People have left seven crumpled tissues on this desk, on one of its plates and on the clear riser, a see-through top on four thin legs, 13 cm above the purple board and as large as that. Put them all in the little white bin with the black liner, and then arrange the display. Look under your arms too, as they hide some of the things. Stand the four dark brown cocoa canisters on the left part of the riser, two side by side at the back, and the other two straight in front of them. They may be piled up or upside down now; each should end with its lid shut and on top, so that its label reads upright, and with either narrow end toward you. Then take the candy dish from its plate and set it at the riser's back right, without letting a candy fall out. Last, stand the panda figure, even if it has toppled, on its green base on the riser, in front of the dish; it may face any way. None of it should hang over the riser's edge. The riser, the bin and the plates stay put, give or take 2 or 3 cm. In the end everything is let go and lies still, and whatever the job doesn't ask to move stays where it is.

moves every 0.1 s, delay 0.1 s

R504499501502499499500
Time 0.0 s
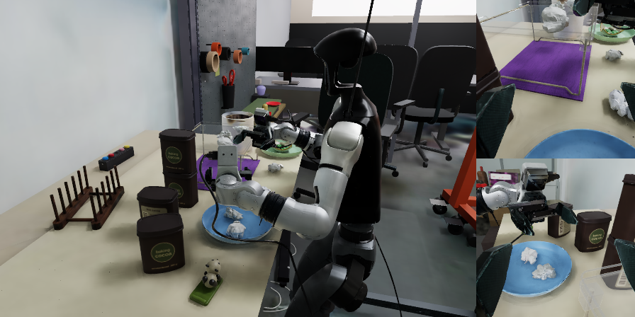C522 R506586479448495415415496552086e576600514 L492595457500517599600502500085e538597392

R508497501504497499500
R515495502507495498500
R520493503509493497500
R525498504512491496500
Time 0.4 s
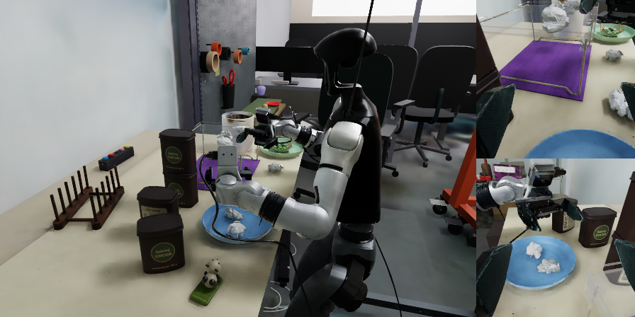C522 R509585479451501413413495549086e577598517 L492595457500517599600502500085e538597392

R528503505513490495500
R529515506514491494500
R528524506514491493500
R521523506511494495500
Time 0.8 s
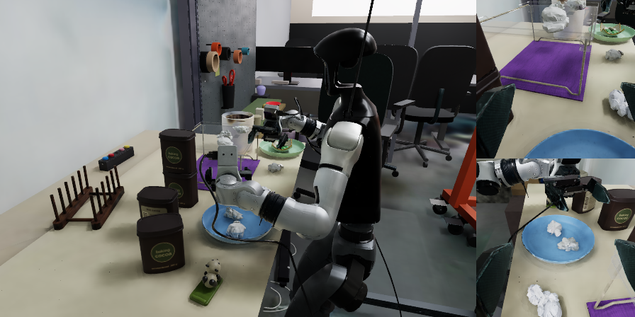C522 R519588481463518409407495537086e581594522 L492595457500517599600502500085e538597392

R514527506512494496500
R510534507513494495500
R507533508513495495500
R502534508512497495500
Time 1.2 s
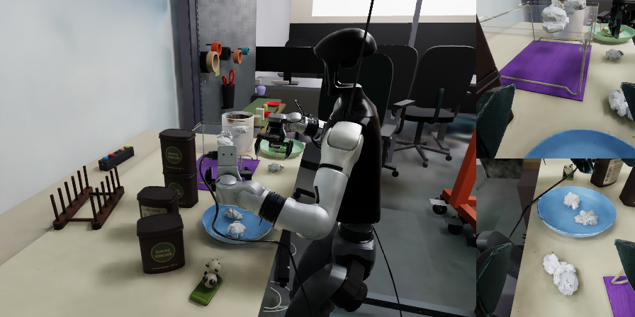C522 R525600482473535410404496527086e584592524 L492595457500517599600502500085e538597392

R498532508511497496500e495493505
R496530508510498496500e493493505
R497520506507499498500
R497516505505499498500
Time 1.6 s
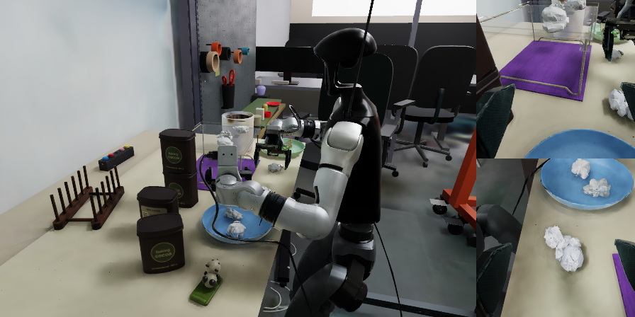C522 R525609484478545413403498523086e582590525 L492595457500517599600502500085e538597392

R495514505505499499500
R495514505505499498500
R497512505504500499500
R497510505504500499500e496494504
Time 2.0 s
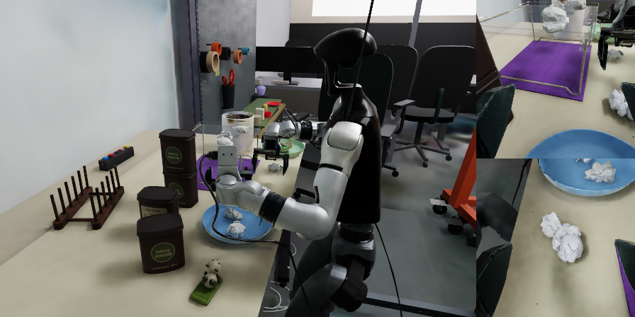C522 R523614485480550415402499522086e580590525 L492595457500517599600502500085e538597392

R497507503e497493504
R498506503502500499500
R498506502502500499500
R496507504503500499500
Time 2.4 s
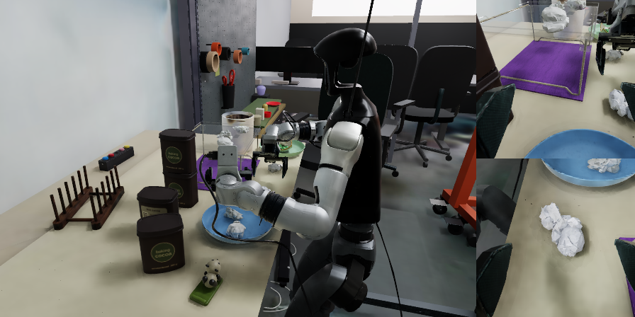C522 R523616485482552416402499521086e579589525 L492595457500517599600502500085e538597392

R496505504
R498503504
R499501503
R498500503
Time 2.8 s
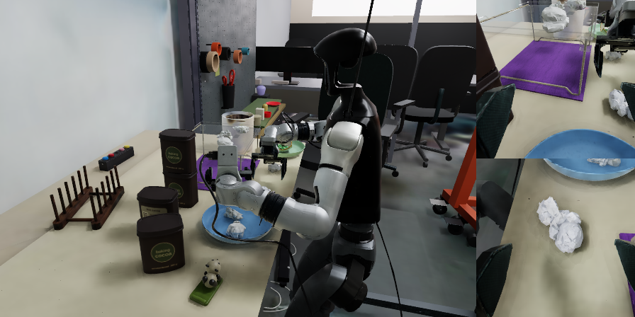C522 R523618485483553417402500520086e578589525 L492595457500517599600502500085e538597392

R498500503
R499500502
R498500502
R498500502
R499500502
R498499503
R498499503
R498499502
R498499502
R498499503
R498499503
R498499502
R498499502
R498499503
R498499503
R498499503
R498499502
R498499502
R498499502
R498499502
R498499502
R499500502
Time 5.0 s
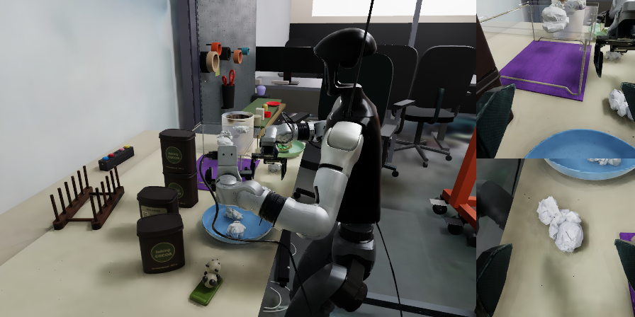C522 R522618485483554417402500520086e578589525 L492595457500517599600502500085e538597392

hold
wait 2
R499504497
R499508492
R498514484
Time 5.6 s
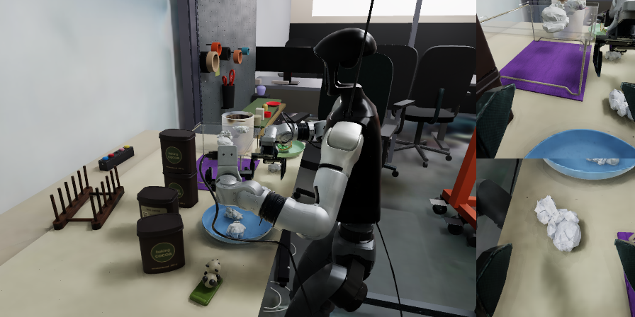C522 R522618485482554418402499521086e578590525 L492595457500517599600502500085e538597392

R498517480
R500514483
R500513486
R500512487
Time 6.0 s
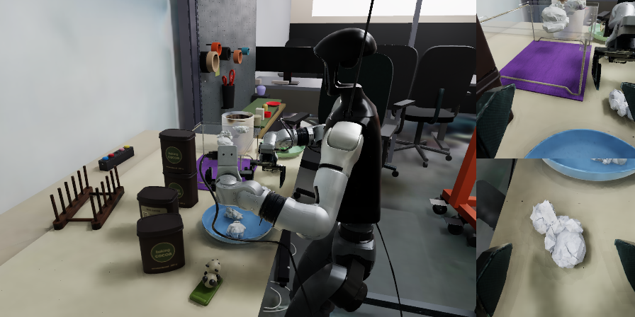C522 R521623479481554418402498521086e577593523 L492595457500517599600502500085e538597392

R500511487
R501508492
R501507493
R501506493
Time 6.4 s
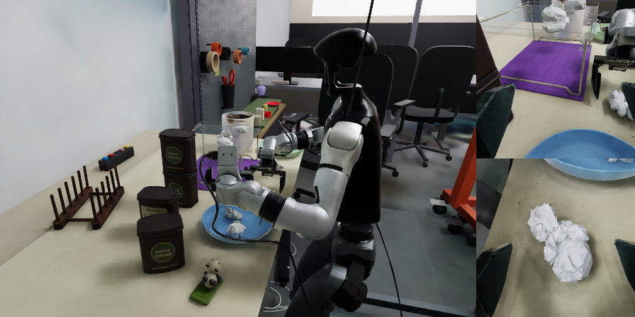C522 R520625476481554418402498521086e576594521 L492595457500517599600502500085e538597392

R501507491
R501505494
R501506494
R501506493
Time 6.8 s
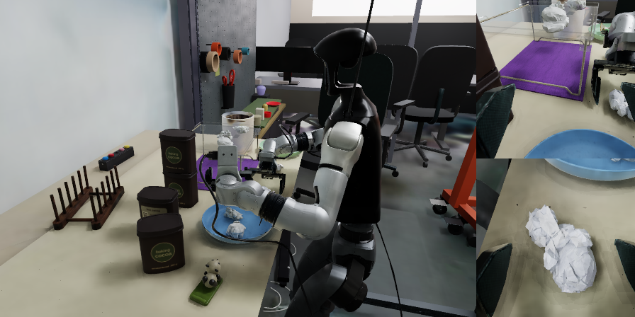C522 R520627475481554418402498521086e575595520 L492595457500517599600502500085e538597392

R501505493
R501503495500499500460
R501502497500500500460
R502501497500500500460
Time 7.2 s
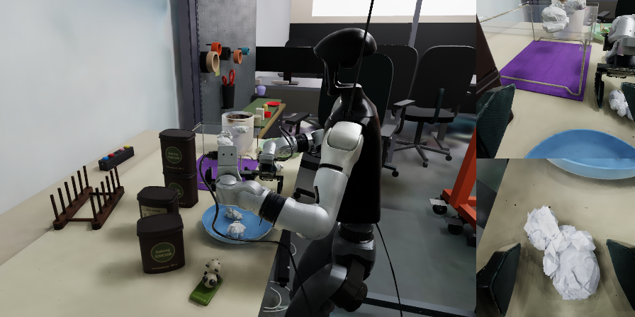C522 R520628474481554418402498521062e575596520 L492595457500517599600502500085e538597392

R502501497499499500460
R502500497499499499461
R502501498499499499469
R502501498500499499470
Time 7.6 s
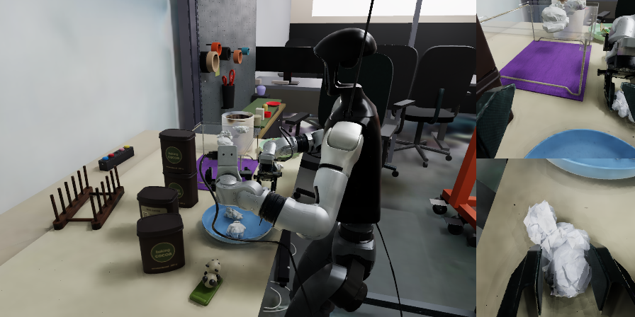C522 R520628473481554418402498521032e575596520 L492595457500517599600502500085e538597392

R502501498500499499470
R501501498
R501501497
R501501497
R502501497
R502501497
R502501497
R502501497
R502500497
R502500497
R502501498
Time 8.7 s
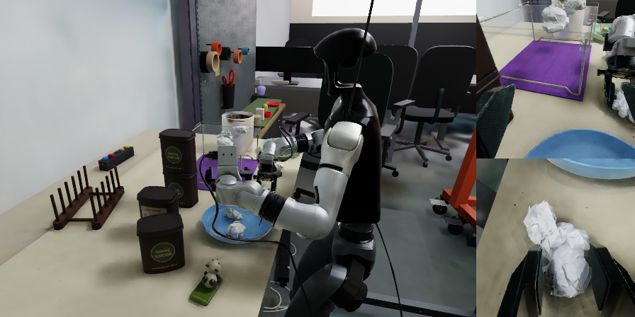C522 R520628473482555418402499521032e575596520 L492595457500517599600502500085e538597392

R501501498
R501500498
R501501498
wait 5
R501493500
R501485500
R502473502499501500490
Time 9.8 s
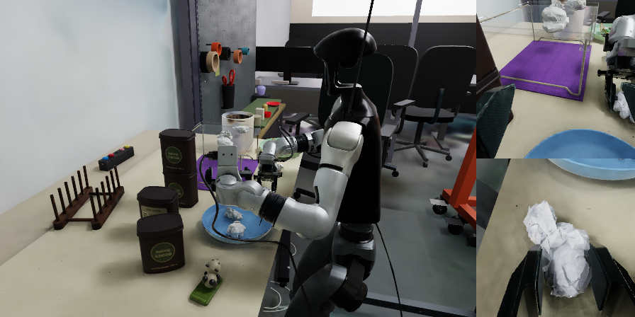C522 R521627473483555419402500521032e576595520 L492595457500517599600502500085e538597392

R502465504498503501490
R509461515497508500490
R516460524495512499490
R516462532495515499490
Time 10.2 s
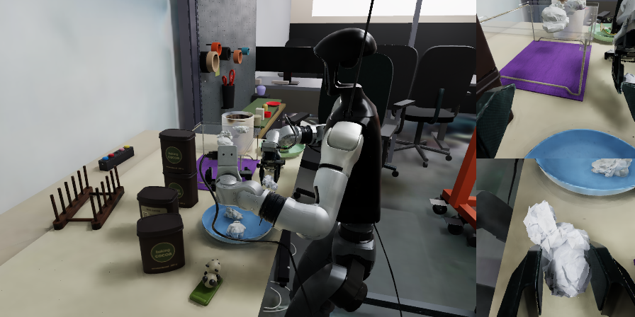C522 R524616478477554419404502529032e581590524 L492595457500517599600502500085e538597392

R512462533495516501490
R503461541496519501490
R496458548497521501490
R488457553498523501490
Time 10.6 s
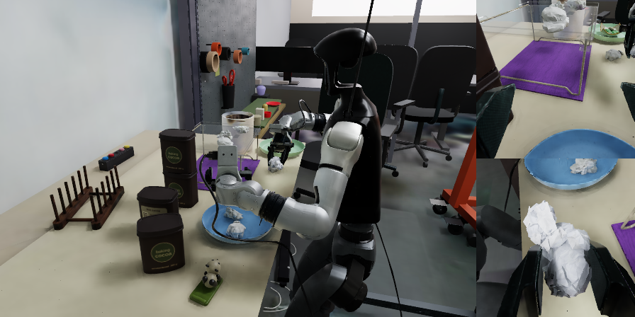C522 R528606491463552423411505546032e591584527 L492595457500517599600502500085e538597392

R484458556498524501490
R481460556498524500490
R479461557498524500490
R481467550499521500490
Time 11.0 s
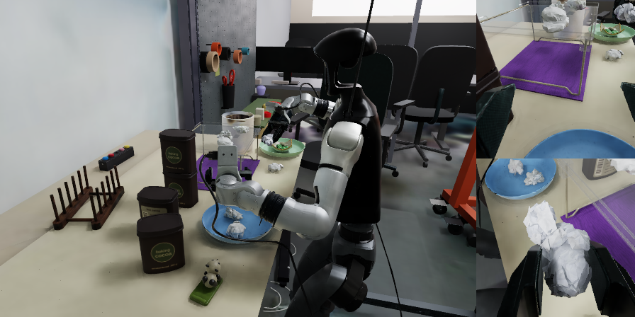C522 R521591512441551438430506571032e592576530 L492595457500517599600502500085e538597392

R484474543499518499490
R486478538499516499490
R491486527499511499490
R491488528499512498490
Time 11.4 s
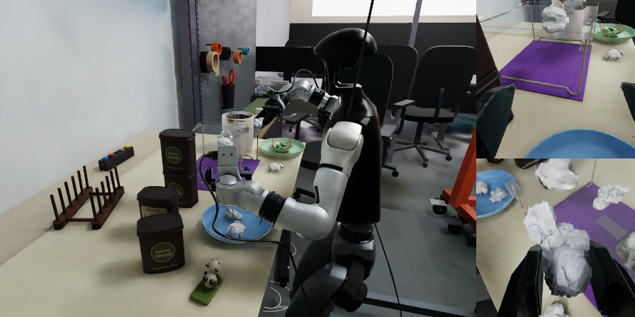C522 R516584524431551448443506582032e589571532 L492595457500517599600502500085e538597392

R489485532500514499490
R487483538501517499490
R488486540501518498490
R488488542501519498490
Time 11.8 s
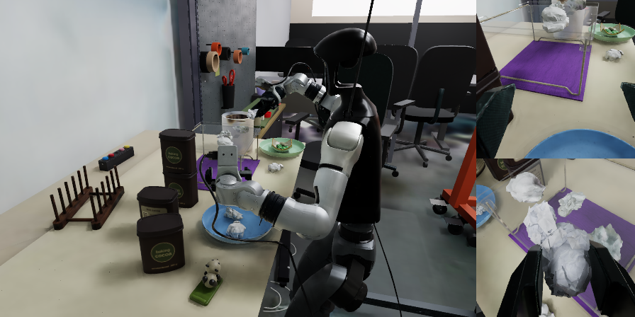C522 R512578534425551458455507589032e584567533 L492595457500517599600502500085e538597392

R490491538501518498490
R491494539501519498490
R490495541501521498490
R493497533501516499490
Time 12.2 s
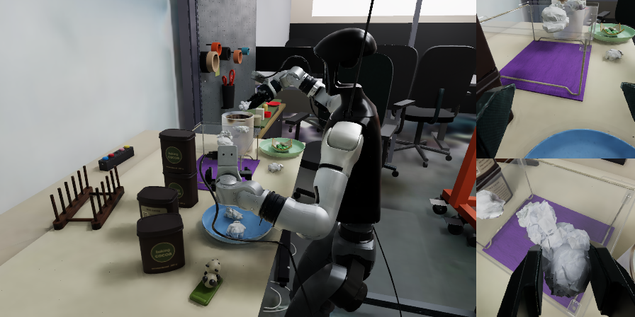C522 R506573548417552478478506597032e578564534 L492595457500517599600502500085e538597392

R494501534501518499490
R492501538502521499490
R490502541502524500490
R493506541503525500490
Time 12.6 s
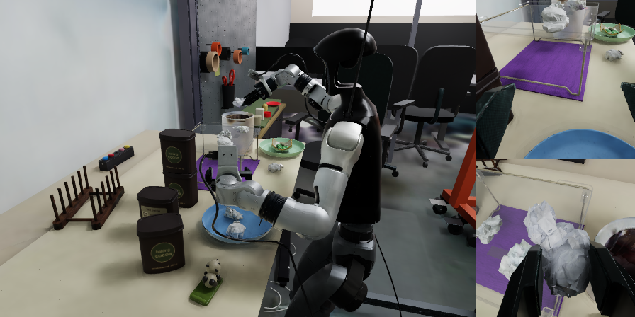C522 R502573560415552498500504600032e573563533 L492595457500517599600502500085e538597392

R495510540503525500490
R494506539503524501490
R495506536503523501490
R496508533503521501490
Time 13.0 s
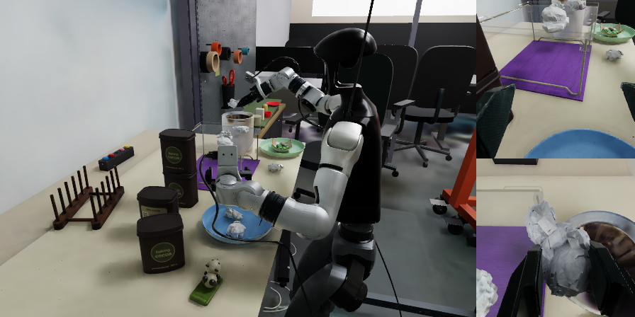C522 R500578571418553520525502597032e568565532 L492595457500517599600502500085e538597392

R499504522503513501490
R499502519503511501490
R499502518503510501490
R498501514502508502490
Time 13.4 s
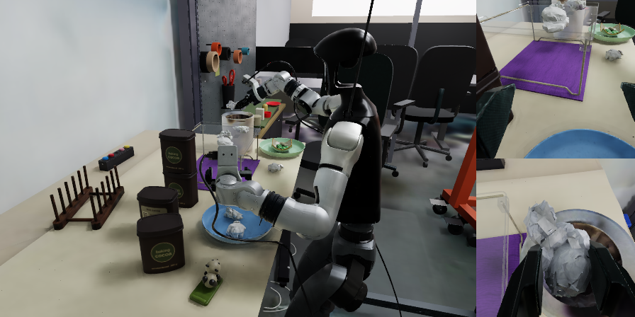C522 R499582579423553536543500590032e564566531 L492595457500517599600502500085e538597392

R500502511502506501490
R500503507502504501490
R500504506502503501490
R500503505
